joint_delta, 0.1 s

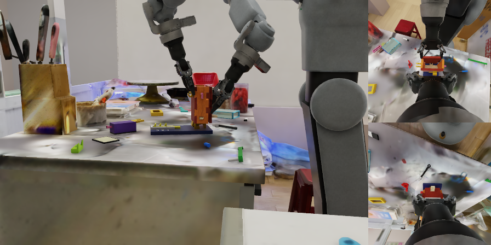R joints -151 -68 75 129 -54 -21 -61, 369 -42 71, 53 17 -83, -30 95 0, 87. L joints 146 80 -85 -73 -34 -23 70, 425 -27 128, -33 -10 -94, -29 96 0, 100. Camera 256 1110 236, 17 -97 -18, -99 -17 0

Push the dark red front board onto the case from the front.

R500500500500500500500459 L503501501499502501497501
